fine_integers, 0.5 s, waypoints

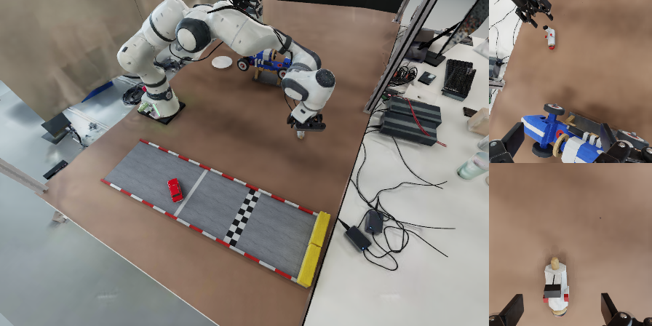R 716 -364 82, -14 23 -96, -90 -44 2, 88. L 303 -114 361, 54 -12 -83, -81 -35 -47, 87. Camera 846 -1128 869, -28 48 -83, 87 49 -2
71589,-36366,8189,-25354,15905,3724,8800,30259,-11376,36102,-22812,16450,-7790,8750

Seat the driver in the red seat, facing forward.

72246,-36056,6996,-25365,15733,3557,8784,30257,-11376,35980,-22811,16450,-7794,8779
